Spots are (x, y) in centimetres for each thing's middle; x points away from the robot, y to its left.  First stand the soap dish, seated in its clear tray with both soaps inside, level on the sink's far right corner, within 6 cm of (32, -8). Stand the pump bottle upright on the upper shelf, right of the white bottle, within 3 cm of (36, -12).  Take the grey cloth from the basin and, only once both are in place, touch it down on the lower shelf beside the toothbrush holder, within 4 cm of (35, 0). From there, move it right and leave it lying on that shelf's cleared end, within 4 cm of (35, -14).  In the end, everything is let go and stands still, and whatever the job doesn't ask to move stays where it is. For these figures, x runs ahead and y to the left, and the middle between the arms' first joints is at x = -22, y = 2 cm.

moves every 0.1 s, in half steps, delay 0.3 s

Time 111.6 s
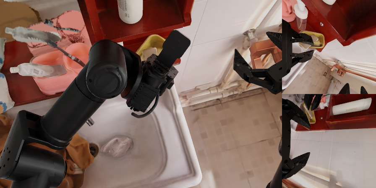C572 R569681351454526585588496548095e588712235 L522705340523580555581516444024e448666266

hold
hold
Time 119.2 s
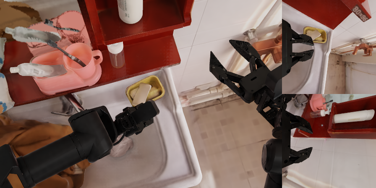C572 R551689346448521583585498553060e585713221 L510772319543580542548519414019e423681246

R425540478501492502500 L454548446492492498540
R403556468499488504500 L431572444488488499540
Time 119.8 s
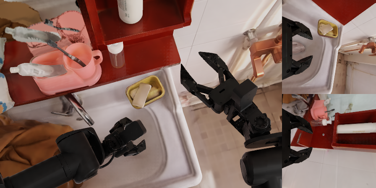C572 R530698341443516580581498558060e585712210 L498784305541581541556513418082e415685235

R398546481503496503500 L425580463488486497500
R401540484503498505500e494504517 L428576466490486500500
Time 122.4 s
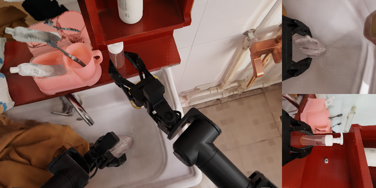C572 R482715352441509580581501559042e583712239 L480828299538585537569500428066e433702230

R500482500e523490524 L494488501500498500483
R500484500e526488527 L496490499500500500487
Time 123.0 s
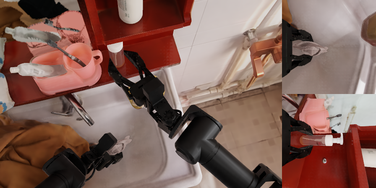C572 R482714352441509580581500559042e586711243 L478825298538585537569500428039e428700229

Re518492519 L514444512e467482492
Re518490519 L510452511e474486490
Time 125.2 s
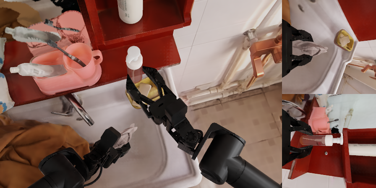C572 R500706337445508583583500556042e605706233 L488790304537576554581502442039e412692221

R535376508503520503490 L528398513514476491490
R533372510503520503490 L526398512514476491490
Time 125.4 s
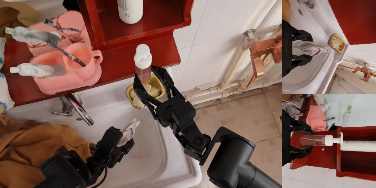C572 R504698336450510586587500550042e605706232 L491779306534571562586502449039e411692217

R535370510503520503490 L521396515514476491490
R532366514505520505490 L522396518514476491490
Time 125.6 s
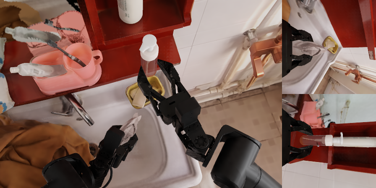C572 R508687337457511590590499543042e601708234 L493768308530566568591503458039e411693215

R533366516505520505490 L524394520514476491490e528526494
R514398553505514505490 L523396524514476493490e534530502
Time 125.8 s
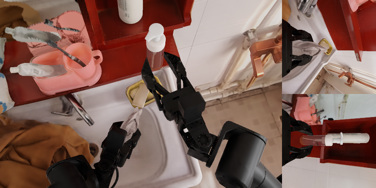C572 R512676338464512593593499536042e593710239 L494758310524562574594503467039e411693214

R499426588507510506490e458464595 L519398525512476493490
R492476593502506500490e513464575 L514398534510480494490
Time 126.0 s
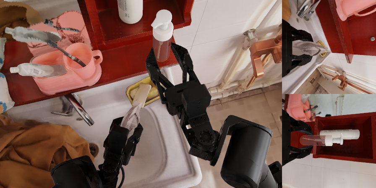C572 R515665339471512595596498529042e581710247 L495747313518557580597503476039e413695214

R488496582 L510398544509482496490
R492518550 L504400550509486498490
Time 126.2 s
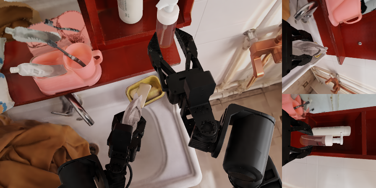C572 R515658347474510596597501526042e575708255 L497737315511554584599502486039e417698216

R496528524 L503410548507488498490e545510544
R498522508500500498514e536494503 L500428541506490499490e541510533
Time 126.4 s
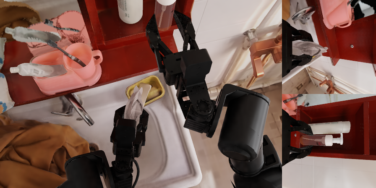C572 R514657356475509596597501525042e576705261 L497727319505552586600501493039e421699220

R500514502499500498512e533490510 L501450529503492497490
R502504500500500498509 L501478513
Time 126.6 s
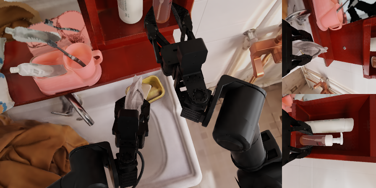C572 R513658359475508597597501525042e579704262 L497718324502550587600501497039e425700224

L501490506
hold
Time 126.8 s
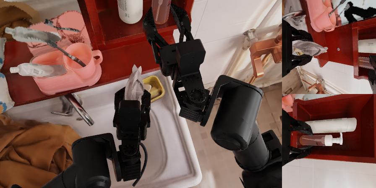C572 R513660359475509596597500525049e582704262 L497713327500549587600500500039e428700227

hold
hold
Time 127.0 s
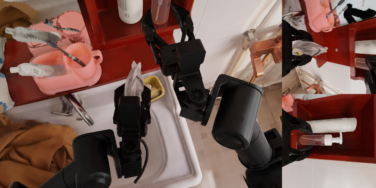C572 R513660359475508596597500525052e583703263 L497712328500549587600500501039e428700228

R506500475 L496506517494502501490
R512498449 L492512535489502502490
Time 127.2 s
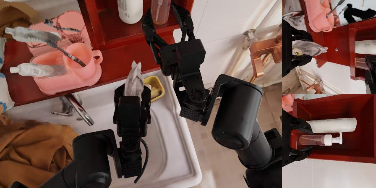C572 R513660359475508597597500525052e583703262 L497712328500549587600500501039e429700229

R527498424 L481510561485502501490
R539500409498498501500 L481516571482504500490
R572512439496494499500e584504444 L473514576483502502490e516472551
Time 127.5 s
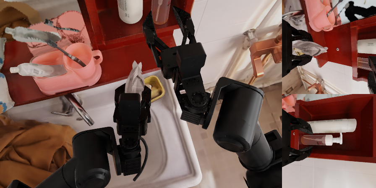C572 R515660354475508597597499525052e584704260 L496714331500552585600500500039e429699231

R602518479498490500500e630486431 L480516567485502503490e517472547
R626526506497492495500 L486520550490502500490
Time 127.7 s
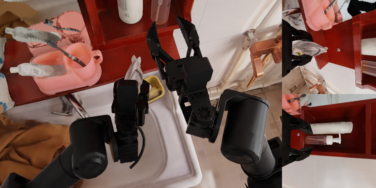C572 R518660345474509596597500526052e587706255 L495716337502559581600500497039e430696236

R626534508495492495500 L487522536
R623532511495492495500 L490530524498500501490
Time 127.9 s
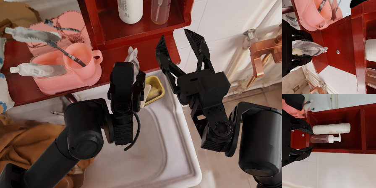C572 R527660342469509595595501531052e597705248 L493718344503564577600500496039e431693241

R617534510495492495500 L496534517
R594528511495496497500 L500518510498500500531
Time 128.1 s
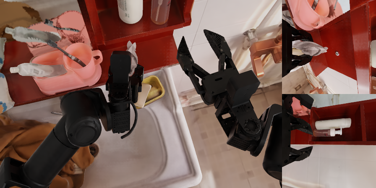C572 R538663343464510593593501536052e609702239 L492720348503565576600500496039e432692243

R570526507495498497500 L501506502498500500531
R534512504 L503504503500500500524
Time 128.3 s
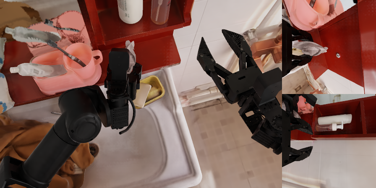C572 R551666344459512591591500541052e618698228 L491724350503566575600501496041e432692244

R516506504 L503514503500500500509
L504512501
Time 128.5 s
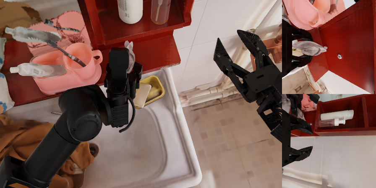C572 R555667344458513590591500542052e620697225 L491724350503566575600500496059e433692244

L502506499
L502504499
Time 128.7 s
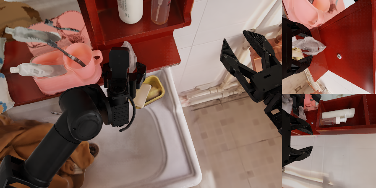C572 R557668344459514590591500542052e621696224 L491725351503566575600500496068e433692244

L502504499
L502504499
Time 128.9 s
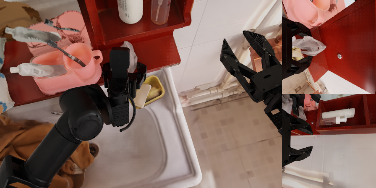C572 R557668344459514590591500542052e621696223 L491725351503566575600500496068e433692244

L500504498
L500504498
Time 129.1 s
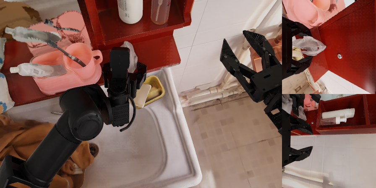C572 R557668344459514590591500542052e621696223 L492725351503566575600500496068e433692244

hold
hold
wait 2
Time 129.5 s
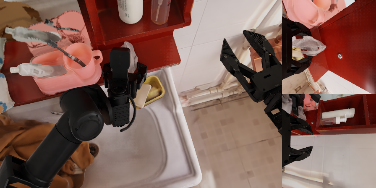C572 R557668344459514590591500542052e621696224 L492726351503566575600500496068e433692244

hold
L519500505502506500500
L536500511502512499500
L554498515504516499500
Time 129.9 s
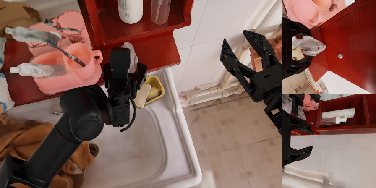C572 R557668344459514590591500542052e621696224 L492726351503566575600500496068e433692244

L561494521506518501500
L568496518504520499500
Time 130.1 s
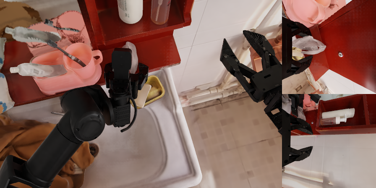C572 R557668344459514590591500542052e621696224 L497726352508565576599500490068e434691245

L565494520504520499500
L563494521506520501500
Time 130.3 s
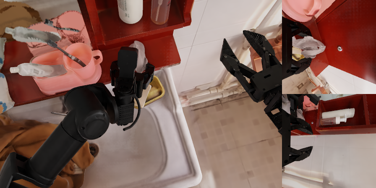C572 R557668344459514590591500542052e621696224 L502726353512564576599500485068e436691247

L565494520506520499500
L552494517504516499500
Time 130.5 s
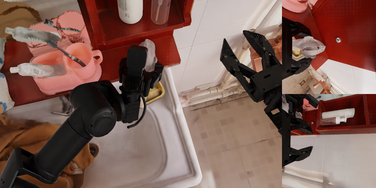C572 R557668344459514590591500542052e621696224 L509726355518563576597499477068e438689249

L537496515502512500500
L518494511502504500527
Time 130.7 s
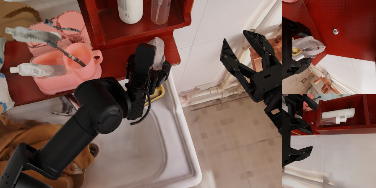C572 R557668344459514590591500542052e621696224 L516726357524561575595500470068e440688251

L505494505502500500527e493482511
L500496502502500500521e490484508
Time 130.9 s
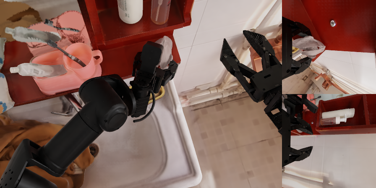C572 R557668344459514590591500542052e621696224 L520726358528561574594500465068e442687253

L493498504501500502509
L495496503
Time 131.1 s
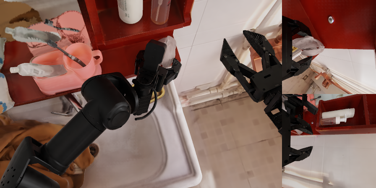C572 R557668344459514590591500542052e621696224 L522726358529560574594499465086e442685254

L497496503
hold
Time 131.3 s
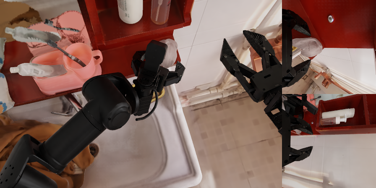C572 R557668344459514590591500542052e621696224 L521726358528560575594500465096e441684254

hold
hold
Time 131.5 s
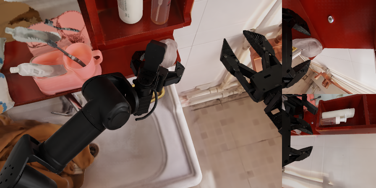C572 R557668344459514590591500542052e621696224 L521726358528560575594500465096e441684254

hold
L495488486
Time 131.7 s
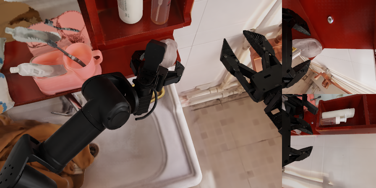C572 R557668344459514590591500542052e621696224 L521726358528560575594500465096e441684254

L490476473
L485460459
L482452448
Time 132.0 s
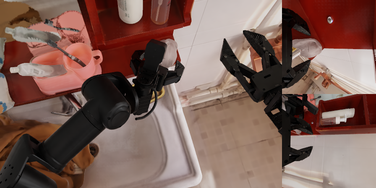C572 R557668344459514590591500542052e621696224 L521725357528560575594500465096e440684254

L482448446
L484450449
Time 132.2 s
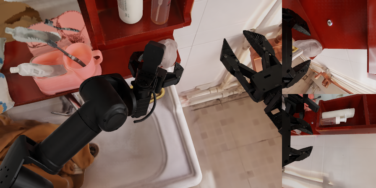C572 R557668344459514590591500542052e621696224 L519721354528560575594500465096e437684253

L487462460
L489472470
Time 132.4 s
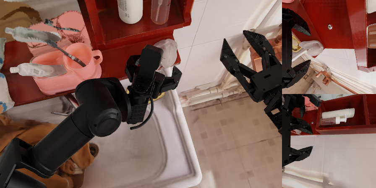C572 R557668344459514590591500542052e621696224 L517714347528560575594500465096e433684251

L494488484
L499498494
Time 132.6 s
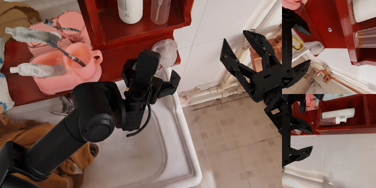C572 R557668344459514590591500542052e621696224 L515711344528560575594500465096e432684250

L500504498
Le495494503
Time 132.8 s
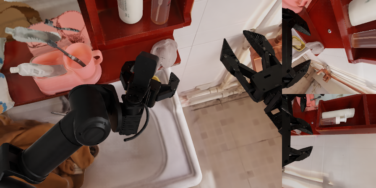C572 R557668344459514590591500542052e621696224 L515709342528560575594500465096e431684249

hold
hold
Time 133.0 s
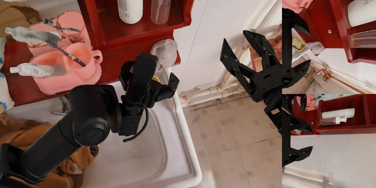C572 R557668344459514590591500542052e621696224 L515709342528560575594500465096e430684249

hold
hold
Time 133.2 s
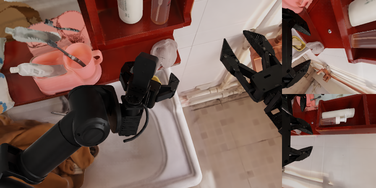C572 R557668344459514590591500542052e621696224 L515710342528560575594500465096e430684249

hold
hold
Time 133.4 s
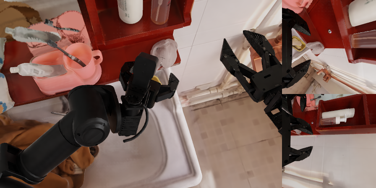C572 R557668344459514590591500542052e621696224 L515710342528560575594500465096e430684249

hold
hold
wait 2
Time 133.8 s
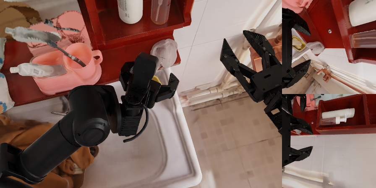C572 R557668344459514590591500542052e621696224 L515710342528560575594500465096e430684249

hold
hold
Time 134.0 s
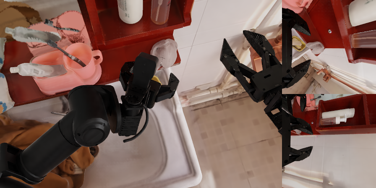C572 R557668344459514590591500542052e621696224 L515710342528560575594500465096e430684249

hold
hold
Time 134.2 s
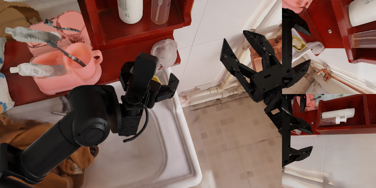C572 R557668344459514590591500542052e621696224 L515710342528560575594500465096e430684249

done
